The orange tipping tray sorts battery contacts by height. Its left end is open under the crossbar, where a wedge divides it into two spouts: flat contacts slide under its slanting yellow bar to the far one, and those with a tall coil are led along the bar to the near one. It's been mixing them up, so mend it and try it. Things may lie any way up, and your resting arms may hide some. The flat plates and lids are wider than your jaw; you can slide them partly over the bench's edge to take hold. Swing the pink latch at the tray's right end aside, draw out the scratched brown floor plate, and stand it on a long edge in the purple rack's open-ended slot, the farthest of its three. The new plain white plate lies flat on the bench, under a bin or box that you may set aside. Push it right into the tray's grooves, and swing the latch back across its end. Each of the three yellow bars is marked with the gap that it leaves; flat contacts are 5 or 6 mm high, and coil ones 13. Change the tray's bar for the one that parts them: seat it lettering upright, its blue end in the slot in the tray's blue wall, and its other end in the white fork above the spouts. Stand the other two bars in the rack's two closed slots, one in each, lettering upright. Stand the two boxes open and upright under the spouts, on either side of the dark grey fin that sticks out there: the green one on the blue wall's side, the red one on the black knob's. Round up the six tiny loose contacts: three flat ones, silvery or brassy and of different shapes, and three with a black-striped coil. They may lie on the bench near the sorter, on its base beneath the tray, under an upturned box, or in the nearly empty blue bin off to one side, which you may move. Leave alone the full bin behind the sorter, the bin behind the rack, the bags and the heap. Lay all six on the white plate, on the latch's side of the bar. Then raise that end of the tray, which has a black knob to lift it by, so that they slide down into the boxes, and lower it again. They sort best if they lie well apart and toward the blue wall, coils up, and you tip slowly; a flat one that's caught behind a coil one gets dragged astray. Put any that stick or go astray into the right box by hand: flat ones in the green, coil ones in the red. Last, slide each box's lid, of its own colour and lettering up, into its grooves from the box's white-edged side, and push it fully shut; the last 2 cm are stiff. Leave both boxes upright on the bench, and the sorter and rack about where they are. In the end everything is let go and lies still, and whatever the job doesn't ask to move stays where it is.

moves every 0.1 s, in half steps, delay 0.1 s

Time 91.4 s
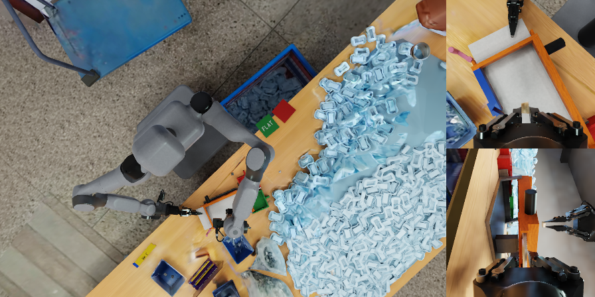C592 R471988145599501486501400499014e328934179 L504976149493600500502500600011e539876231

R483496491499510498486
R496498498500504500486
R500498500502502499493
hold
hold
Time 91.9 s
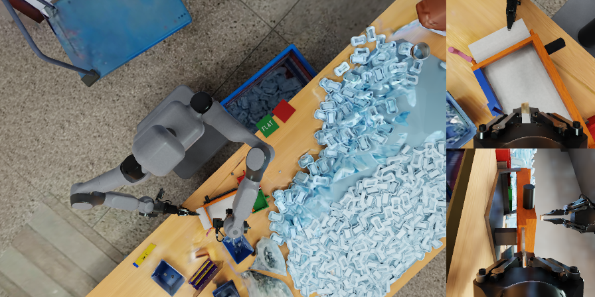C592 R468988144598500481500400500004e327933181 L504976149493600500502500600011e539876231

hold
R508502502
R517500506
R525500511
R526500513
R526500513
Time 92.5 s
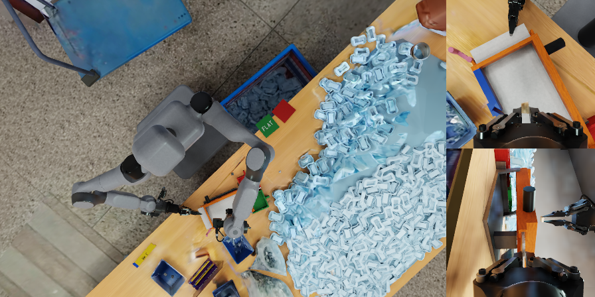C592 R472988145598500480499400499004e327936182 L504976149493600500502500600011e539876231

R523502512
R514502508498498501515
R505500504498498501515
R501500502500500500512
hold
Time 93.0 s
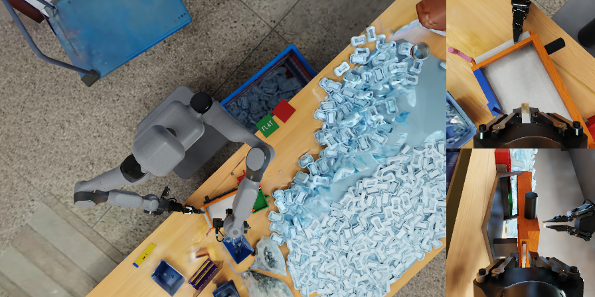C592 R475988147598500481500400499016e328939183 L504976149493600500502500600011e539876231

hold
hold
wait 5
R500500500500500500482
R500500500500500500482
R500500500500500500490
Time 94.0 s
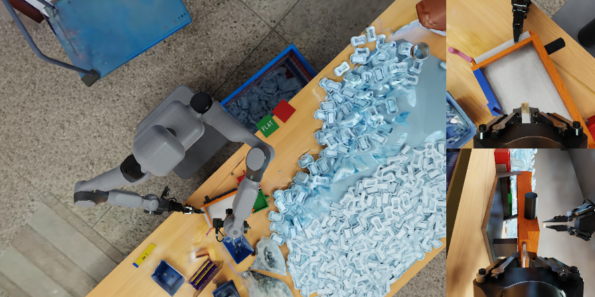C592 R475988147598500480499400499007e328939183 L504976149493600500502500600011e539876231

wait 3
R503502501
R505502501
R505500501500500500515
R503502501501500502515
R501500502500500500512
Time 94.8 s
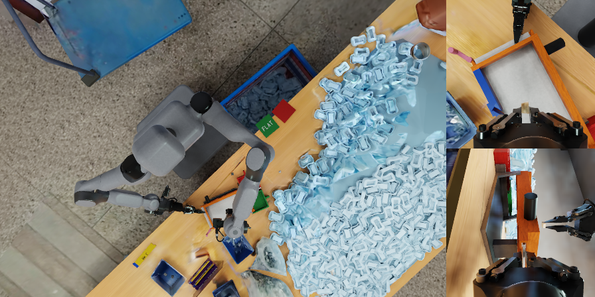C592 R476988147598500480500400499010e329940183 L504976149493600500502500600011e539876230

hold
hold
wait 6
L505510492500506493490
L509518483500512484490
L505536485499510487490
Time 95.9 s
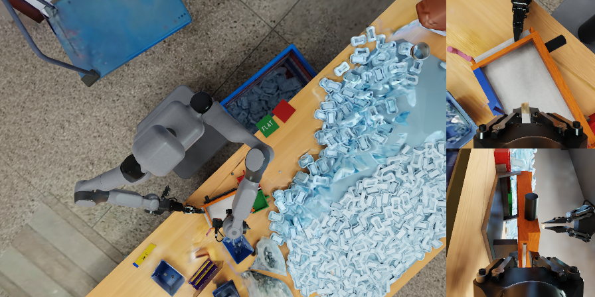C592 R476988147598500480500400499017e329940183 L505978148497600500505500600011e538876229

L506548490499506494490
L506552499
L503548501
L503526501500498500514
L503510501502498499514
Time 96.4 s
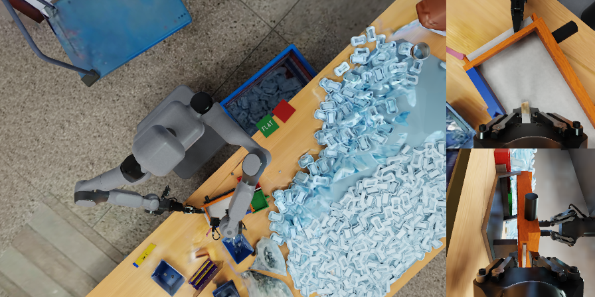C592 R476988147598500480500400499017e329940183 L506988147501600500509500600012e535880225

L502500499500500500511
Le505508501
hold
hold
hold
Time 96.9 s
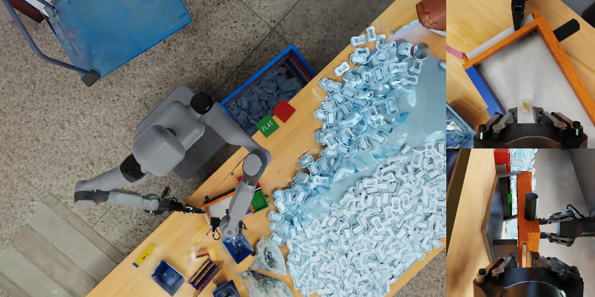C592 R476988147598500480499400499017e328939183 L506988146501600499509501600023e536881225

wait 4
R483500503 L500482500
R466500506 L500464500
R459504497487490510500 L518442510491510496500
R461500486477478516500 L535432524484520493500
R479494468464468521500 L570446552477538488500
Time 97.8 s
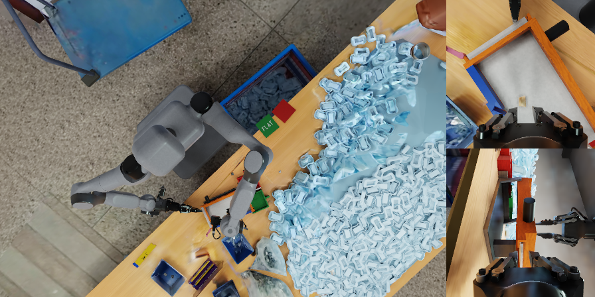C592 R470987149599501487502400505017e328931179 L509981148503600496513503599023e539877231

R494496462455464526500 L591466572469552483500
R501490455452462526500 L603488592473556479500
R504490456452460526500 L599500597479556475500e559492663
R504492451451458527500 L596512596488556475500e543504649
R506488450451458527500 L598518595495554475500
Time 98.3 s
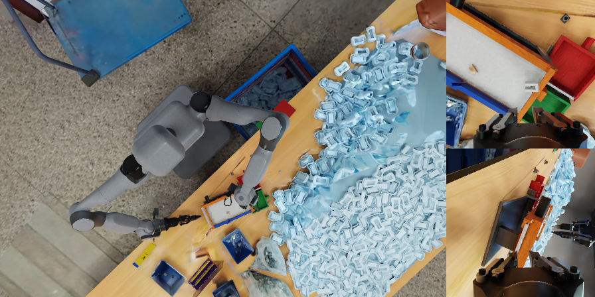C592 R469985142595524518513412547017e335910159 L535975165513594469559517579023e554870266

R506488448451460527500 L599526593501552478500
R509484448450460525500 L600532592508550482500
R508482451451460524500 L597538587512546488500
R508482451451460524500 L593540580514544492500
R510484450451458524500 L585540566511536496500e498508543
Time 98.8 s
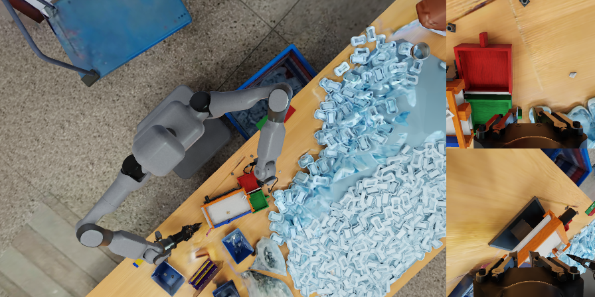C592 R470982132575557535504444583017e351890146 L560982186513593466591502540023e558875294

R511482452451458524500 L569540554510530501500e490480515
R511482452451458524500 L568538553510530501500
R512480453451458524500 L574540554510532501500
R515480454452460521500 L558534543508522502500e495480484
R514480457455460522500 L543526530505512501500e492466470
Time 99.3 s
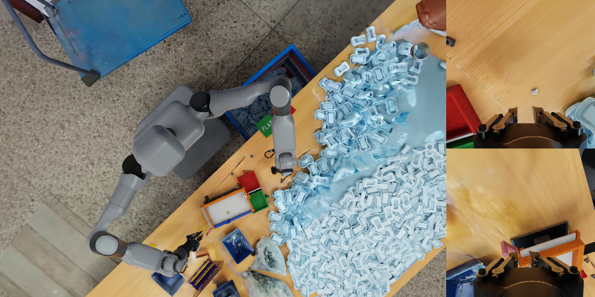C592 R471978119542587525473486595017e372869141 L576993200501596471600501508023e557875299

R511484471468470517500 L525508515503506498500
R513486478477482509500 L515502510
R505496488489492504500 L503498501e493480483
R505498497 Le493480483
R503500498 L504498502
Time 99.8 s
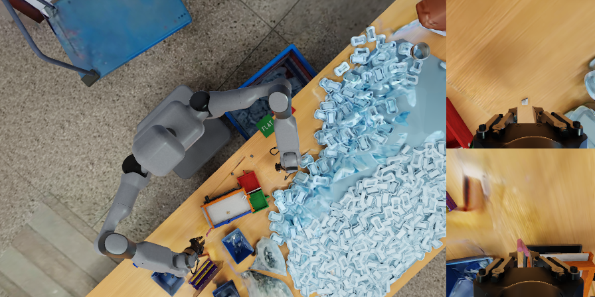C592 R472976115530594515458499591017e382860142 L579994201501596472600500506023e556870295

R503500498
R503500498
R503500498
R503498498
R503498498
R503498498
R503498498
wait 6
R507514500500496500500
R512528500500492500500
R513542502500494500500
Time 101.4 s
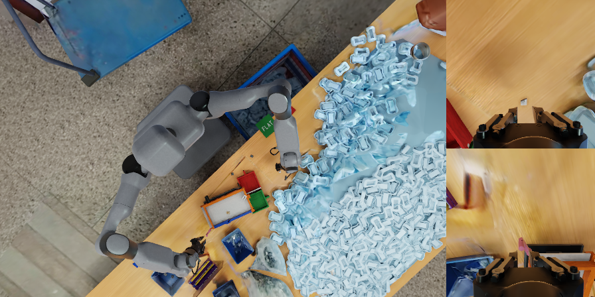C592 R474978115530594515457499590017e383861141 L580994202501596473600500506023e556869294

R515548503500496500500
R510540506500496500495
R508526505500498500495
R499512503500508500500
R494504506500518500500
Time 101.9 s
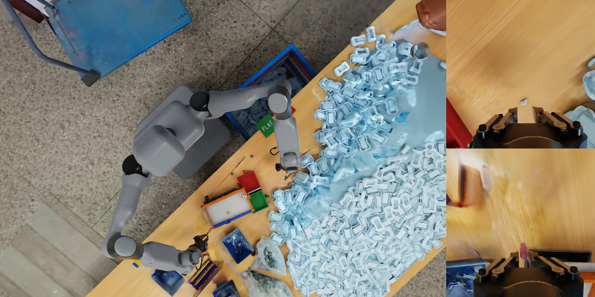C592 R477986115530594516455500589013e388864138 L580994202501596473600500506023e556869294

R490500511500524500500
R488500514501526502500
R487502517503526501500
R488502519502528499500
R489502520501528502500
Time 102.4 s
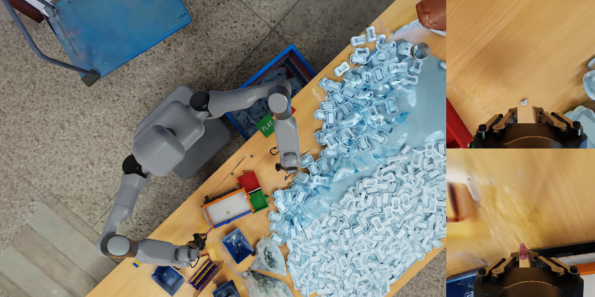C592 R475986117534594507480500598013e381865140 L580994202501596473600500506023e556869294

R492502521501526502500e487490510
R496500521502526499500e494484510
R491502519501526502500
R492502521501526502500
R495502524503526501500
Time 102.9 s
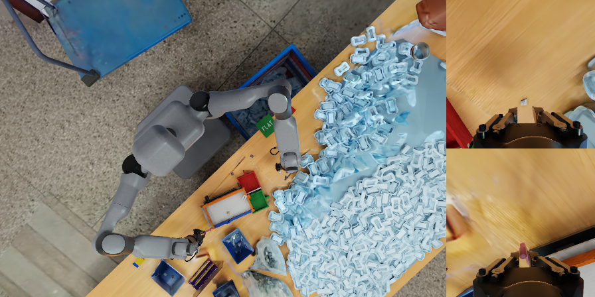C592 R474986119534594498503500600013e378863141 L580994202501596473600500506023e556869294

R498502524502526499500e517468513
R499500522500526500500e531456517
R494500517499526503500
R498502520501526502500
R502502520500526500500e526476508
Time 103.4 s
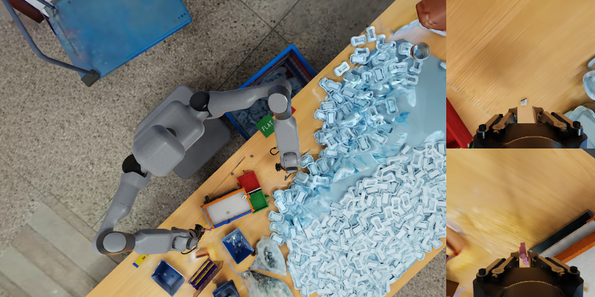C592 R473986123533594490529500596013e381859143 L580994202501596473600500506023e556869294

R507502519502526499500e533474509
R503502517501526502500
R503502517501526502500
R507502519500526500500
R507502517500526500500
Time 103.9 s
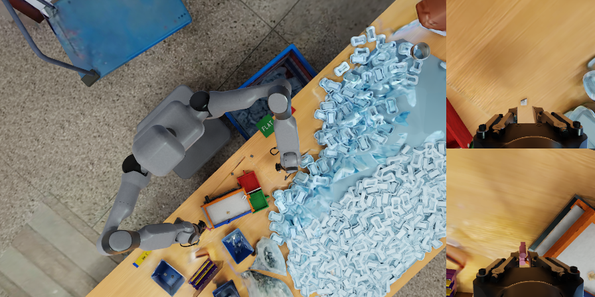C592 R475986126529594482553500585013e387855145 L580994202501596473600500506023e556869294

R505502513501514502500
R506502510501512502500
R507500508500520500500
R507500508500516500500
R506500510502514499500
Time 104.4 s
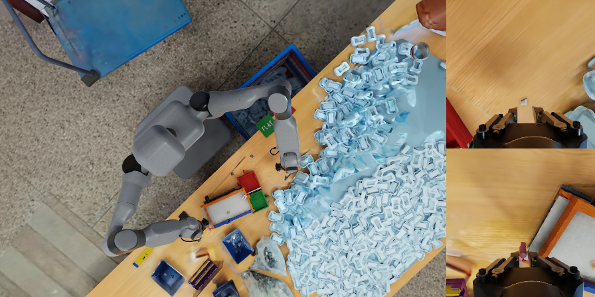C592 R477987128525594477568500574013e393853145 L580994202501596473600500506023e556869294

R507502508502518499500
R504502507500510500500
R503500505
R500500504
R500500504
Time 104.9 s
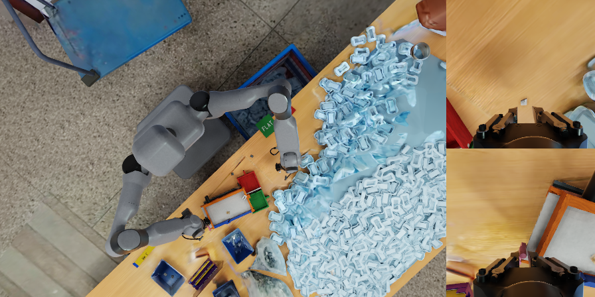C592 R478987129523594475574500567013e395853145 L580994202501596473600500506023e556869293

R500500504
R500500504
R500500504
R500500504
R500500504
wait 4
R497488506500500500507 L500510496
R494476510500500500507 L499522494
R487460498503508501500 L499538491e498490450
R483448482504516500500 L501546490503502501500e497488437
R482470434506536499500 L506542499
R481500397510554501500 L502534499
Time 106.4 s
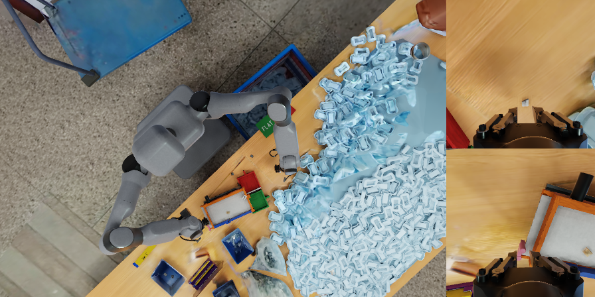C592 R475979130521595477579497561020e391850147 L579999199501596473600500505023e556868286

R479514373513564502500 L499520498
R480514368513566502500 L499508498e492486475
R478514364513566502500 L502504499e489480474
R479514366511566503500 L505504504
R477512367513566502500 L502504503500500500477
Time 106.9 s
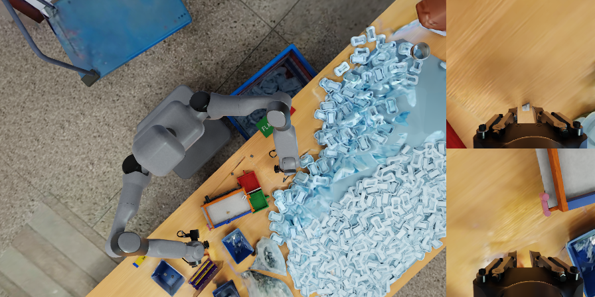C592 R471983104509598483599493509020e396857142 L579999199501596473600500505023e555867280

R480512368513566502500 L500502500500500500477
R477512367513566502500 L499502503500500500486e494488485
R479510366511564503500 L499502503500500500490e493486483
R479508378508558502500 L500502504502500499490
R483508392507552500500 L497502502500500500490
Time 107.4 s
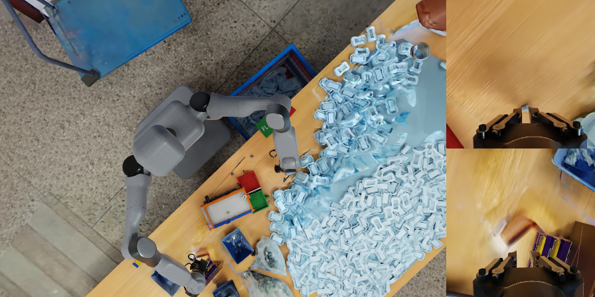C592 R467987076501600496588497453020e408870135 L580999199501596473600500505010e554866278

R486504420505536501500
R487500443501522502500
R494496471500510500500 Le495494491
R495496487 Le495494491
R496496493
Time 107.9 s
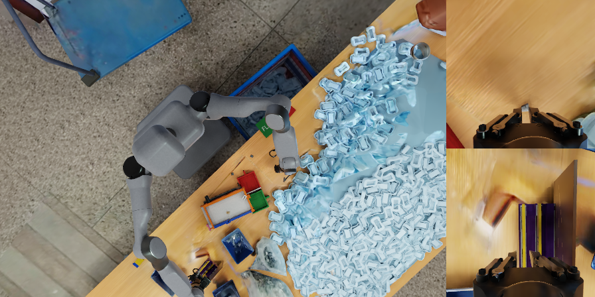C592 R466988063501600500575500434020e416882131 L580999198501596473600500505010e554865277

R495498496 L498500504
R495498496
R496498498
R496498498
R495498496
R495498496
R495498496
R495498496
R495498496
R495498496
hold
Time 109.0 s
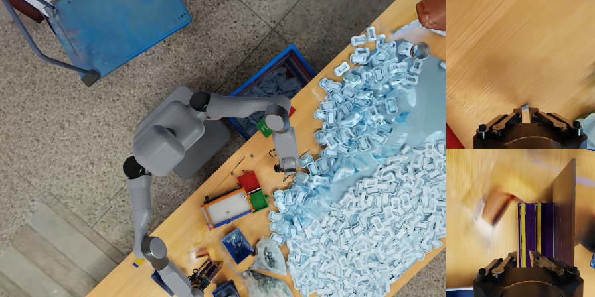C592 R466988062501600500575500434020e417883131 L580999199501596473600500505010e553864277

hold
hold
R500512500 L499486503
R501526497 L500472507
R502540499 L502464508
R503546498 L501464509
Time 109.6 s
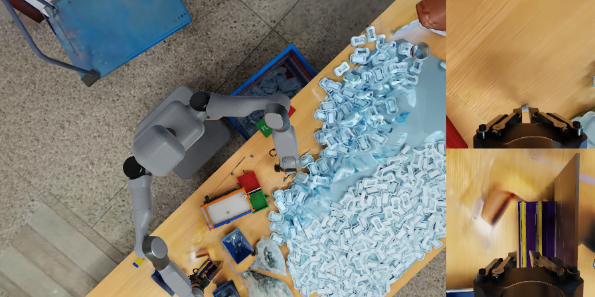C592 R465991062500600500575500434020e417885131 L579999200501596473600500505010e553863278

R502540499 L500478504e486478496
R500532500 L500492500e489484486
R501514497498500501480
R502504499498500501480
R503498498499500498488
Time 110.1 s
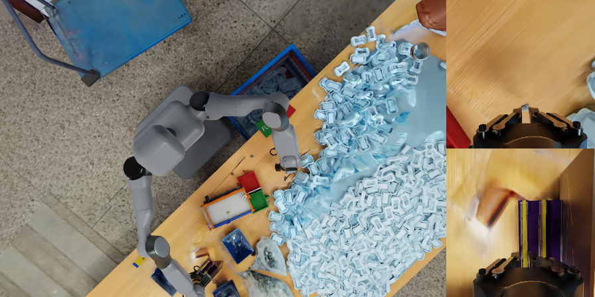C592 R466999062500600500575500434008e419889130 L580998201501596473600500505010e551859279

hold
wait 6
R500486500
R500472500
R501448502
R503434505
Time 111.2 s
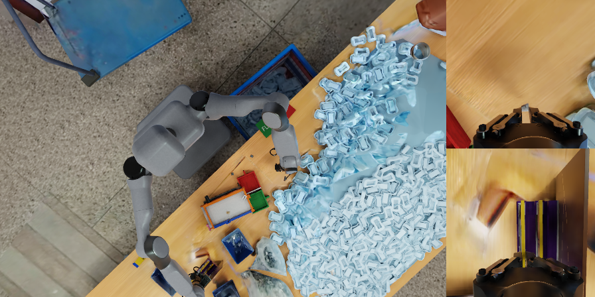C592 R466995062500600500575500434005e418886131 L579998201501596473600500505010e550859279

R525432543
R545440580503498501496
R558448607506492499496
R560454613504492500496
R563460619503494498496
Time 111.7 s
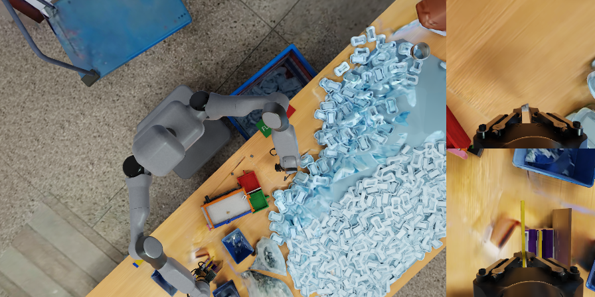C592 R475979077501600501576500435005e414872135 L579998201501596473600500505010e550859279

R567466621503494498496
R564472620504494500496
R564476620504492500496
R564482620503492498496
R564486620503494498496
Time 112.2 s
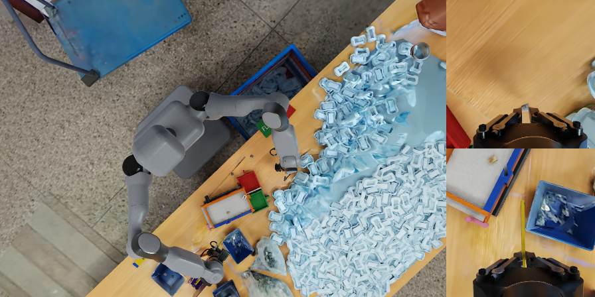C592 R492971106503600504579500438005e415861140 L579998201501596473600500505010e550859279

R562492621504494500496
R563496619503494498496
R564504620503494498496
R562510621503494498496
R557518613504494500496
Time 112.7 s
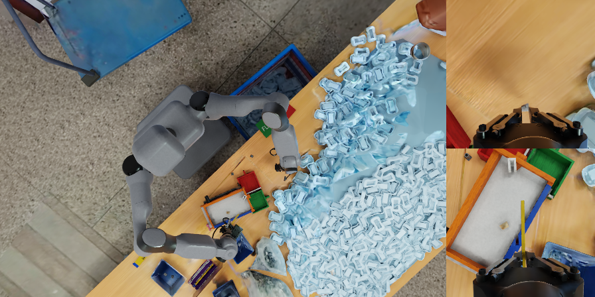C592 R511969139506600507581499442005e424857145 L579998201501596473600500505010e550859279

R553524606504494500496
R536520574
R520512546
R509506520
R505506513
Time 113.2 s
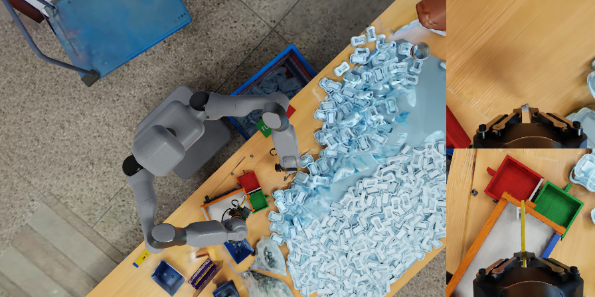C592 R519972155506599509583500444005e432858147 L579998201501596473600500505010e550859279

R500504504
R499504503e507494508
Re504494507
R496502498
hold
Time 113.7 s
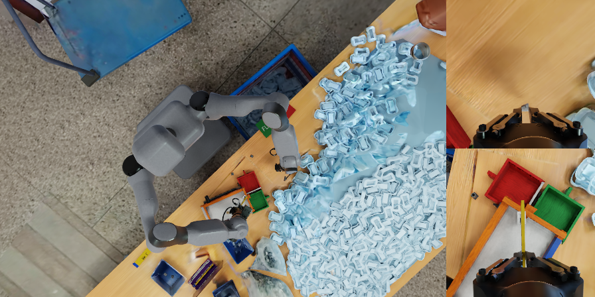C592 R520973157506599509583500444005e434858148 L579998201501596473600500505010e550859279

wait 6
R498512501
R496524500
R495528499
R498524497
R499514491
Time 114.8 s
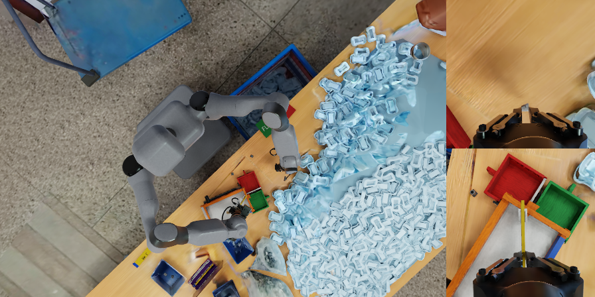C592 R519977156506599509583500444005e434859147 L579998201501596473600500505010e550859279

R495506484
R492502479
R488502475498500501496
R485504471
R482506466495502503496
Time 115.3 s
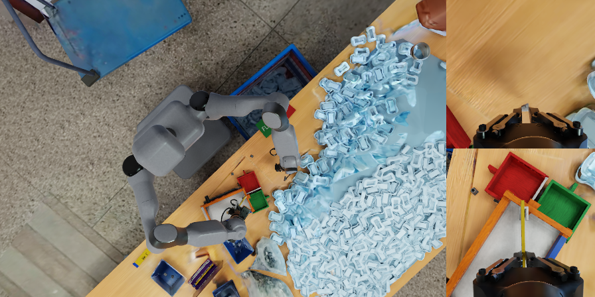C592 R518978155506599511584500445005e433860146 L579998201501596473600500505010e550859279

R484508470495502503496
R487508473495502503496
R490512478490502506496
R491518480486502508496
R492520482486502508496
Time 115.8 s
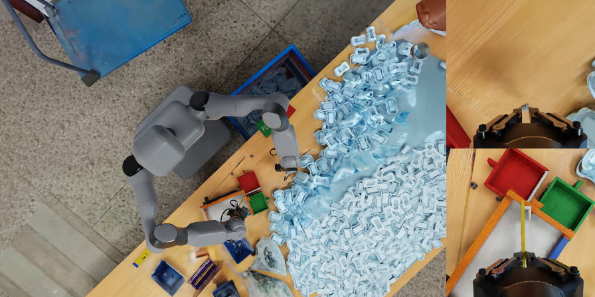C592 R517978153504600507584500445005e434859147 L579998201501596473600500505010e550859279

R492520482488502507496
R493522483488502507496
R493522488493502504496
R497518499
R498522501e514504504
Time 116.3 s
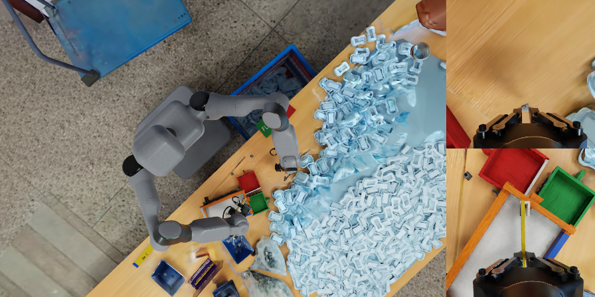C592 R516980151501600500583499444005e438859149 L579998201501596473600500505010e550859279

R498522501499500503514e514504504
R498520501499498503512
R497514502501498502509
hold
hold
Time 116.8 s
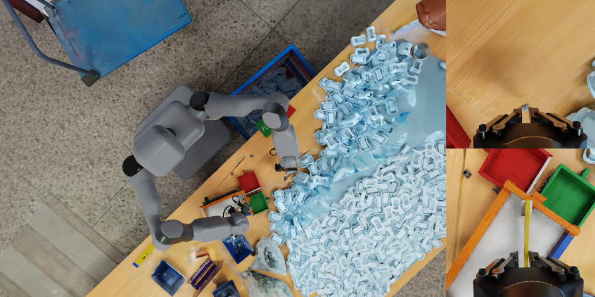C592 R516983151500600500583500445015e439859149 L579998201501596473600500505010e550859279

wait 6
R502496499503502498500
R501492497509504495500
R502490496510506494500
R503492498510506494500
R503496501507504496484
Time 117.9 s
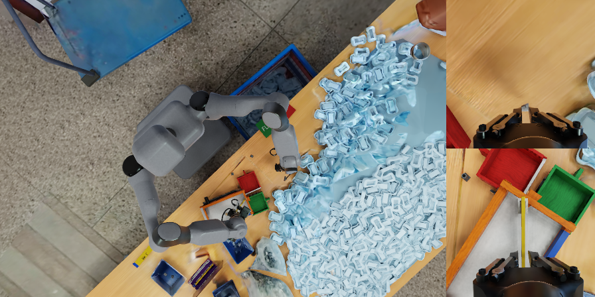C592 R517982150504600506582500442015e436860147 L579998201501596473600500505010e550859279

R501498502503502498484
R500498504502500499492
hold
hold
hold
